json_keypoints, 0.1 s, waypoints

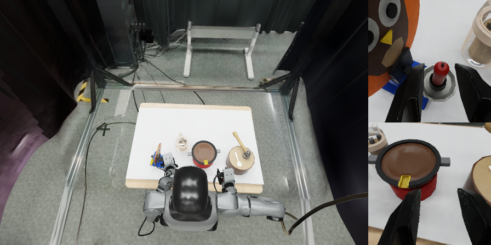R 199 -165 187, 89 17 -43, 18 -98 -1, 37. L 280 126 129, 83 20 -52, 23 -97 0, 32. Camera -124 22 1224, 50 1 -87, 2 -100 0
{"right": {"points": [92.3, -184.9, 238.2, 193.7, -136.5, 187.4, 204.1, -193.0, 186.6]}, "left": {"points": [180.2, 101.6, 190.9, 286.1, 100.5, 128.7, 274.0, 150.8, 128.8]}}

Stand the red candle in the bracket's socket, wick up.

{"right": {"points": [93.1, -185.0, 238.9, 194.6, -136.5, 188.1, 204.9, -193.5, 187.4]}, "left": {"points": [180.1, 102.7, 192.4, 286.3, 102.3, 130.8, 273.6, 153.0, 130.8]}}
